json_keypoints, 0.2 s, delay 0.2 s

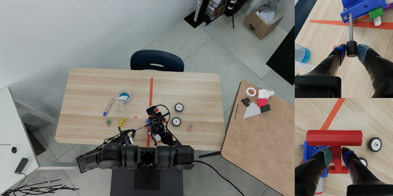R 274 -49 151, 59 2 -81, 44 -85 30, 14. L 175 101 83, 62 -67 -42, -76 -37 -53, 17. Camera -41 -6 1324, 35 1 -94, 2 -100 -1
{"right": {"points": [203.9, -51.0, 248.0, 267.1, -34.8, 145.9, 281.8, -63.4, 156.0]}, "left": {"points": [101.2, 181.3, 132.6, 160.9, 94.2, 72.6, 189.5, 108.2, 92.4]}}

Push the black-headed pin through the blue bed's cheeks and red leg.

{"right": {"points": [230.7, -34.0, 270.0, 272.5, -16.9, 158.4, 281.1, -34.8, 160.7]}, "left": {"points": [85.4, 174.6, 124.3, 150.9, 89.8, 69.2, 165.8, 96.2, 80.8]}}
